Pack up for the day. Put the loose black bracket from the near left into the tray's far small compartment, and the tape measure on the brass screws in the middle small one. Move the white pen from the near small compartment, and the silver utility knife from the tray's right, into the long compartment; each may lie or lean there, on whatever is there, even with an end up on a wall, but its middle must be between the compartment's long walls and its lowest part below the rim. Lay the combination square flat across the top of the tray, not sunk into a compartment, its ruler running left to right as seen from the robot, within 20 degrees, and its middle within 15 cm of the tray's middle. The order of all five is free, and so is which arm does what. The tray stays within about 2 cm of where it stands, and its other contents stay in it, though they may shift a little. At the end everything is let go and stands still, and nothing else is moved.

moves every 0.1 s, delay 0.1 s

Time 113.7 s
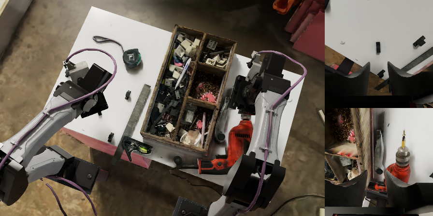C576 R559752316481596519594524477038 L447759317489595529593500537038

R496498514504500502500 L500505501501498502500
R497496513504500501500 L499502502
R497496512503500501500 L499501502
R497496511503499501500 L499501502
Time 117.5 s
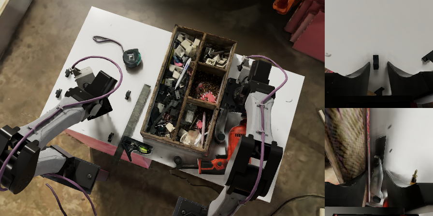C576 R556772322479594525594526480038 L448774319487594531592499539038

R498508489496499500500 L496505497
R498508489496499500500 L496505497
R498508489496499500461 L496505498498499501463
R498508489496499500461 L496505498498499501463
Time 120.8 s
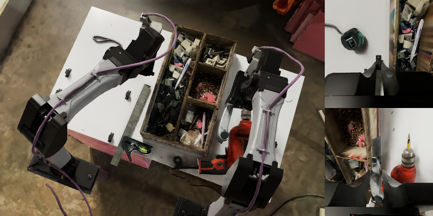C576 R556748319481595524593525472025 L490749351520585548595495470011

L540490513504515496490
L550490515505517496490
L538492510504514497490
L538492509504514497490
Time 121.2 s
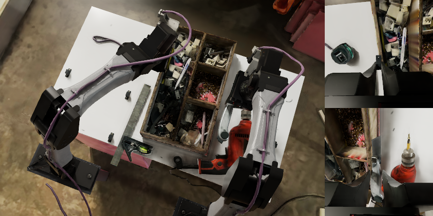C576 R556748319481595524593525472025 L501749355527583549591495458011

L541491511505514496490
L550492513506516495490
L537494508504513496490
L537494507503514497490
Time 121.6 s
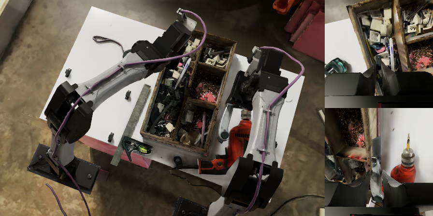C576 R556748319481595524592525472025 L514751358534581548585497447011

L541492510504515496490
L549493511505517496490
L537495506503514497490
L538495506504514497490
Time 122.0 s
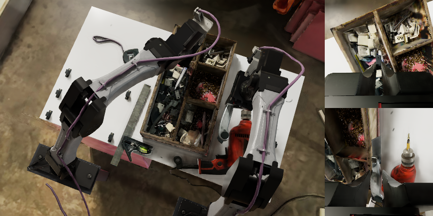C576 R556748319481595524592525472025 L525752361540579547578498437011

L541493509504515496490
L548493510505517496490
L535496504503514498490
L534502504503514498490
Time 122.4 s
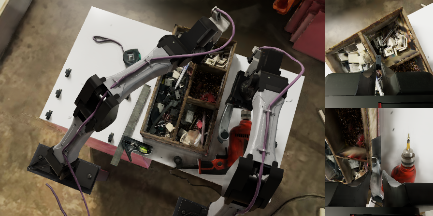C576 R556748319481595524592525472025 L537753364547576545570499429011

L536504506503514497490
L533503507503513497490
L525511504502510498490
L520511504501507498490
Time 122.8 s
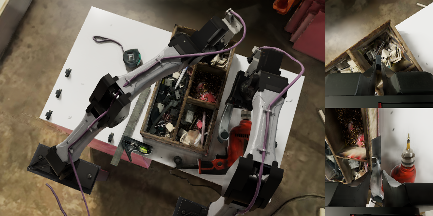C576 R556748319481595524592525472025 L546757366551575542563501422011

L518510505501505497490
L516506505501505497490
L514503504501504497490
L513500503501504496490
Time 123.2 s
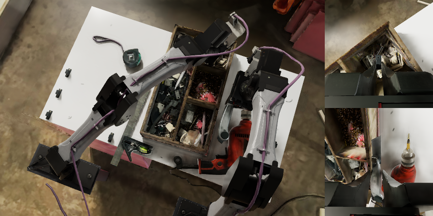C576 R556748319481595524592525472025 L549763368551575541561502421011

L512499502501504496490
L512500502501504497490
L511503502500504497490
L511504501500504497490
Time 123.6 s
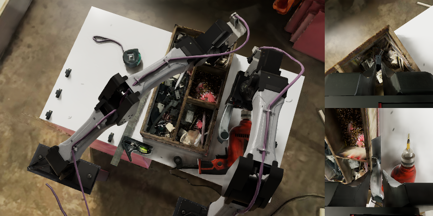C576 R556749319481595524592525472025 L550765369552575542561502421011

L510502501500504497490
L509501501500504498490
L508497501500504498490
L507494500500504497490
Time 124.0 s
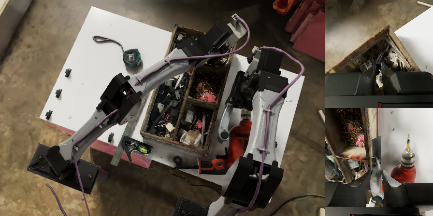C576 R556749319481595524592525472025 L551768369552575541561501421011

L506494500500504497490
L506495499500504498490
L506495500500503498490
L505495500501503498490
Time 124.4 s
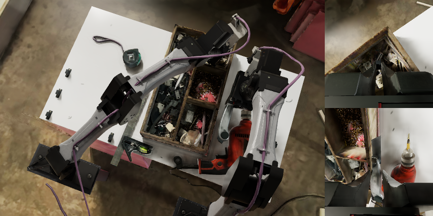C576 R556749319481595524592525472025 L552767369553574541560501420011

L503497500
L502498500
hold
hold
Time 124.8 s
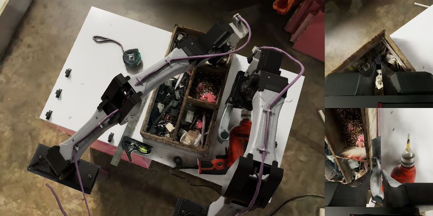C576 R556749319481595524592525472025 L553766369555574540558501419011

hold
L500499501500499500514
L500499501500499500511
L496489498500499500509
L492480495
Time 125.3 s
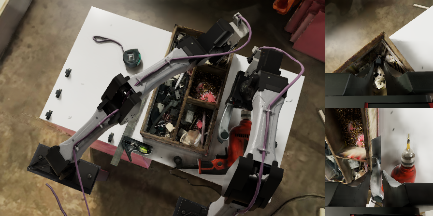C576 R556749319481595524592525472025 L553765369555573540558501419022

L484469492499500501500
L477456490500501500500
L476446491
L469450491502504498500
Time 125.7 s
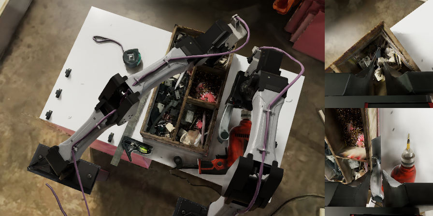C576 R556749319481595524592525472025 L549763366553576537557500418022

L461462492501506500500
L453473493500507502500
L464480498500505501500
R493500503 L465479496501505500500
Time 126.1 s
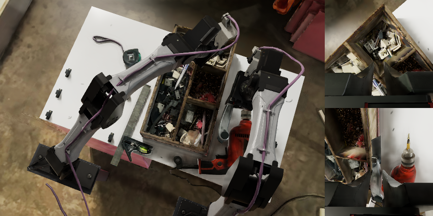C576 R556749319481595524592525472025 L539755362554578533553500415022

R487500506500501499490 L458482494501505502500
R482500508 L452480492501507502500
R484500507 L464478496502505500500
R478500510498502498490 L465477494501506500500
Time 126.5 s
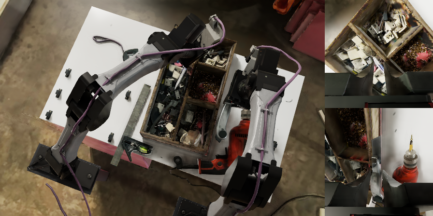C576 R554749320481595524592526472025 L528754361552580529548501412022

R473500513498502496490 L461480490500507501500
R467498518499502496490 L453481488500508501500
R475494515501503496490 L464481492501506500500
R476493516501504496490 L464481492501507500500
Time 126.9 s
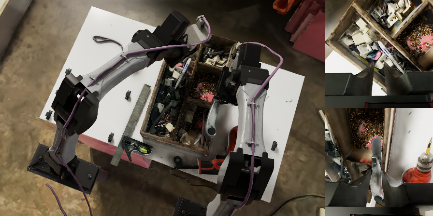C576 R545750323482596521593523472025 L516751359552582525543501410022

R473493519501505495490 L460484490500508501500
R465494522501504495490 L452486488499508502500
R472495515500504496490 L464485493501506500500
R474495514500504496490 L465486496501507500500
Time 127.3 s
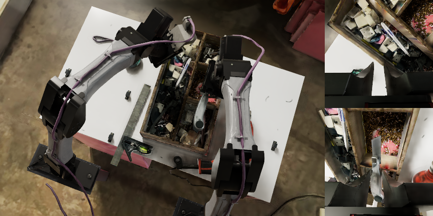C576 R535750328486597521594520472025 L505749357551584521538500407022

R472494516500505495490 L461489496500508501500
R466494520500504495490 L453491496499509502500
R472494514500503496490 L464490498501507501500
R473495515501504496490 L467491501502508500500
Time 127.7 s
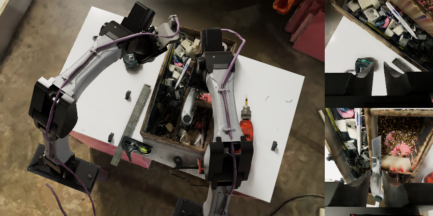C576 R526750332489598519594517471025 L493748358549586516533499405022

R472494516501504495490 L464493502501509500500
R466494520502504495490 L457495504500510501500
R472495514501503496490 L467493505501507500500
R476499512501504496490 L471493509502508500500
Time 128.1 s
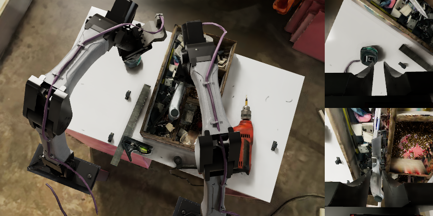C576 R517750337492598518594513470025 L481749360547588511527498404022

R480502512502504496490 L471494512502509500500
R481504514502504496490 L470496516502509500500
R483502509501503496490 L477501514502507500500
R489507505502502497490 L483503510501506500500
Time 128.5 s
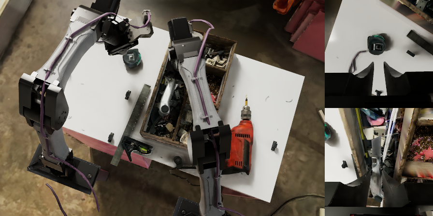C576 R511753340494598517594511468025 L471748364545589509520499402022

R495510503503502498490 L486501507500506499500
R499513501502502498490 L487500507500505499500
R500511495 L486500507500503499500
R500502498 L490499504
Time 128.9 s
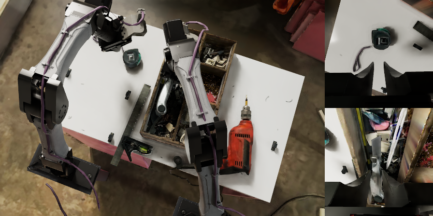C576 R509759341495598517594510467025 L466749367545589506515499401022

R500499498 L495499501
R500498499502501498490 L498498500
R501500498502501498490 L498498499
R501500498502501498490 L498498499
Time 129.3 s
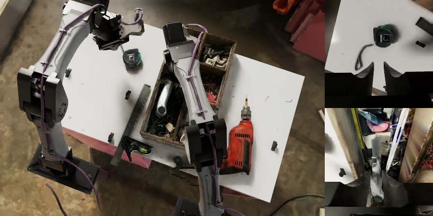C576 R509762341495598517594510467025 L465750368544589506514500401022

R502500497502501498490 L498499499
R502497498503501498490 L498499499
R501495498502501498490 L499499499
R501495497
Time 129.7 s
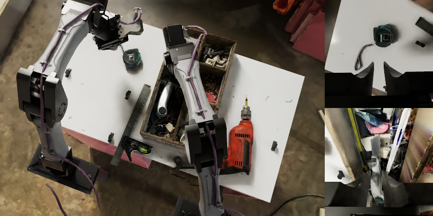C576 R509764341495598517594510467025 L465749368545589506514499401022

R500494498
R500494498
R500494498
R501494498
R502495498
R502495498
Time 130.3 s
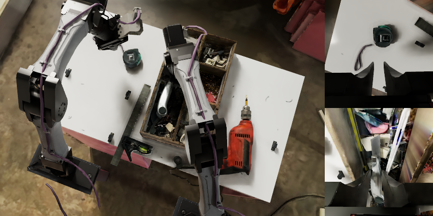C576 R509764341496598517594510467025 L465749368546589505514499401022

R500495499
R499495500
R498495500
R498496500
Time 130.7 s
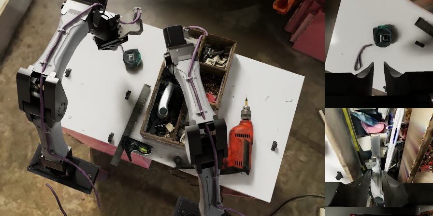C576 R510764340498598517594508466025 L465749368546589505514499401022

R497496500
R497497500
R498498501
hold
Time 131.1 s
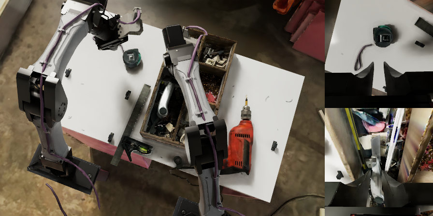C576 R510763340498598518594508466025 L465749368546589505514499401022

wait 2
R499499500500500501514
R499499501500500501511
R500488501500500501510
R500478501
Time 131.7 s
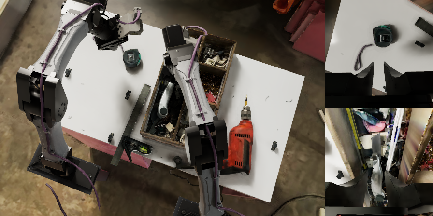C576 R510762340498598518594508466036 L465749368546589505514499401022

R506466497501500498500
R513461492500499496500
R522472482498498494500
R528484480498498491500
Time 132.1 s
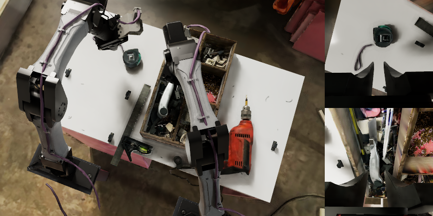C576 R511753335499599513594506466036 L465749368546589505514499401022

R533495473496497489500
R539506467493497487500
R542510466491497486500
R542509468492497486500
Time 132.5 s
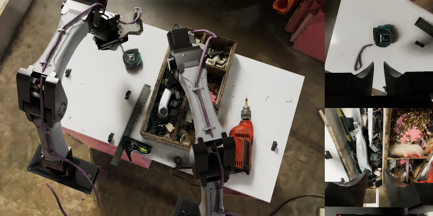C576 R516748328505599512595499468036 L465749368546589505514499401022

R539509471493496487500
R535509474493497488500
R531509480494497490500
R527509484495497491500
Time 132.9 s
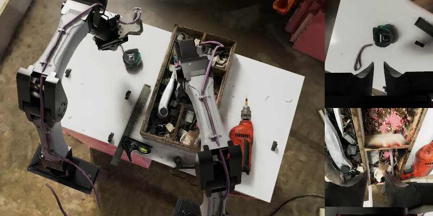C576 R526749316516599504595486471036 L465750367546589505514499401022

R523508487496498492500
R520507490497498493500
R519507492497498494500
R518508493497498494500
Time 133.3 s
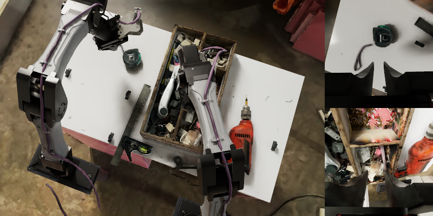C576 R531750312520598501594481473036 L465750367546589505514499401022

R517508493497499495500
R517508493497499495500
R516507493497499495500
R515506494497499495500
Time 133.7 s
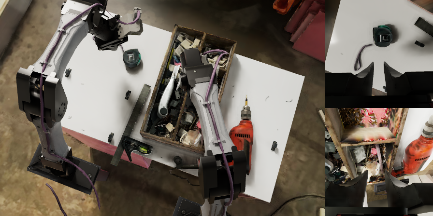C576 R533751309523597500594478474036 L465749367546589505514499401022

R513506496497499496500
R512506498498499496500
R511506498498499497500
R510505499498499497500
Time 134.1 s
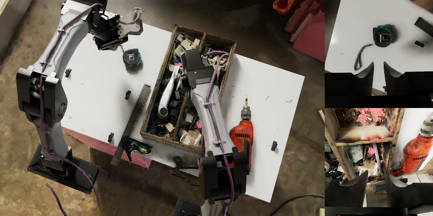C576 R534751309524597499594477475036 L465749367546589505514499401022

R510505499498499497500
R510505499498499497500
R508505499498500497500
R505504499
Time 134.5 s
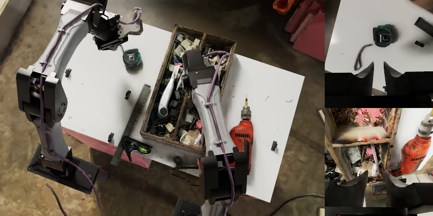C576 R535751308525597499594475475036 L465749367546589505514499401022

R502504500
R501504500
R500504500
R500504500
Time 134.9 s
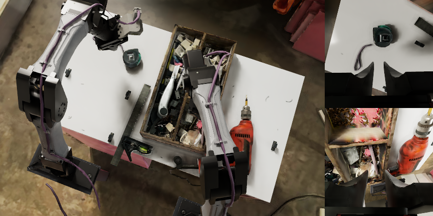C576 R536751308527596499593474476036 L465749367546589505514499401022

R500504500
R500503500
R500503500
hold
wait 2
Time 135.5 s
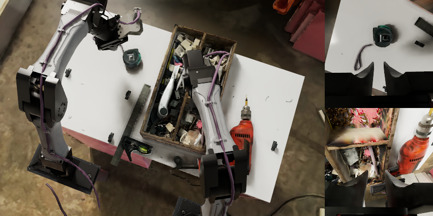C576 R536752308527596498593474476036 L465749367546589505514499401022

hold
R501508499500500501491 L507508499500501500540
R503517499500500501491 L515516498500501500540
R504523497499500500495 L523525498500500500540
R502523496 L529530495499500500525
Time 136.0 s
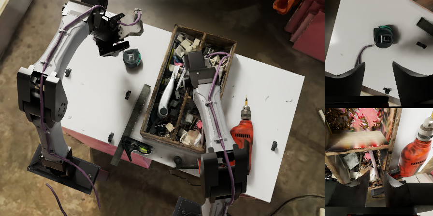C576 R537756309527596499593474475027 L466752368546589507514500401065

R501518496 L527529493498500501516
R500515496 L519531493497500501500
R500512498 L512532496496499501500
R500510498 L509533496496499502500
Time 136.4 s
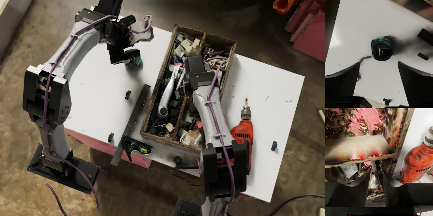C576 R538762308527596498593474475027 L473757367547588508513502401085

R500509498 L509532496496500502500
R500508498 L508532495495501502500
R499507499 L506531495495501502500
R499506498 L505529496496500501500
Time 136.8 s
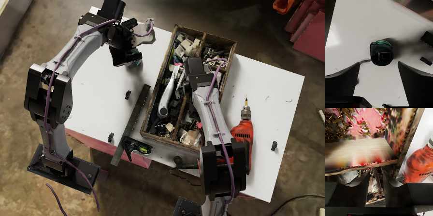C576 R538765308527596498593474475027 L474762367547588509514502401085

R499506498 L505528496496500501500
R498506498 L505527496495501502500
R498507499 L505527496495501502500
R498505499 L505525496496501501500
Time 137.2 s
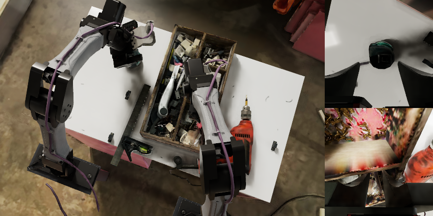C576 R538766308527596498593474475027 L474765367547588509514502401085

R498503498 L505521497497501501500
R498502498 L505519496496501501500
R498501499 L505517497496501501500
R498501499 L505517497496501501500
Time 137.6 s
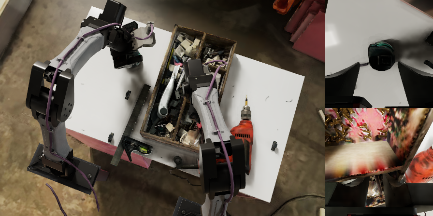C576 R538768308527596498593474475027 L474767367547588508514502401085

R498501499 L505517497497501501500
R498501499 L505513497
L504506498
L501503498
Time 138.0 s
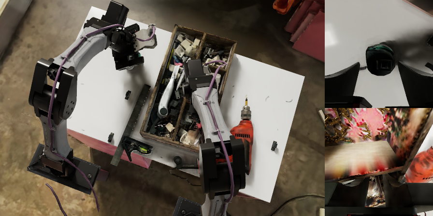C576 R538768308527596498593473475027 L475770366546589506514500401085

L500503499
L500502499
hold
hold
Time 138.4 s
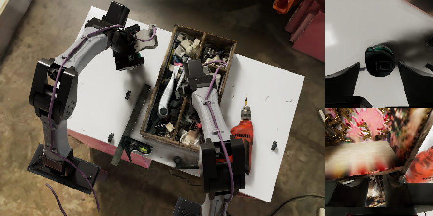C576 R538768308527596498593473475027 L475771366546589506514499401085

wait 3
R500499500500500501473 L500500500500500500460
R500499500500500501473 L500500500500500500460
R499499500500500501488 L500500500500500500460
R497500500500500501491 L500499501500500500460
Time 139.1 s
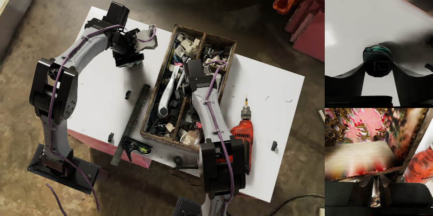C576 R538768308528596498593472475010 L475771366546589506514499401057

R498500500500500501491 L500500501500500500460
R499500500500500501491 L500499501500500500460
R499493500 L500491501
R498487500 L500482501
R498482502 L501468502
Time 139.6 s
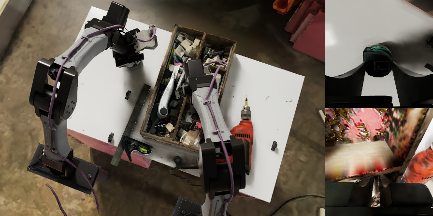C576 R538768308528596498593472475010 L475771365545589505514498401057

R498478503 L503457507
R499479503 L506457514506500497490
R499483503 L506455515508500497490
R499485503 L505456511507500497490
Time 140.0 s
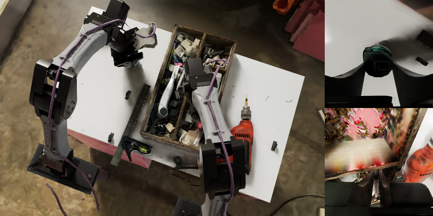C576 R538766308528596496593472474010 L474766363543590500514493401057

R499486504 L505456511507500497490
R499486504 L505456512508500496490
R499486504 L505460511508500496490
R500488503 L505462510508500496490
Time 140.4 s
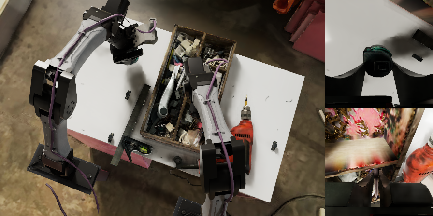C576 R538765308527596496593473474010 L474761364543590499514492401057

R500491503 L504462509508500496490
R501493503 L504461510508500496490
R501496502 L504461509508500496490
R501498502 L504460510508500496490
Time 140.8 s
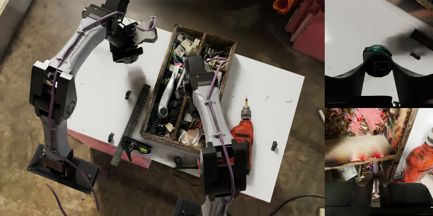C576 R537762308526597497593474475009 L474758364543590499514492401057

R501499502 L504463509508500496490
R501499502 L504467509508500496490
R502499502 L504470508508500496490
R502499501 L504470508508500496490
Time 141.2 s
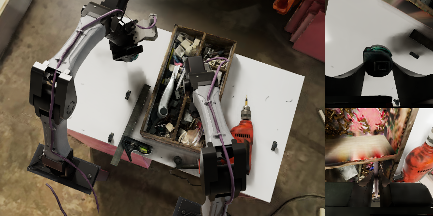C576 R537762308526597497593475475009 L474756364543590499514493401057

L504470508508500496490
L504471508508500496490
L503473506507500497490
L502479504505500498490
L501489502
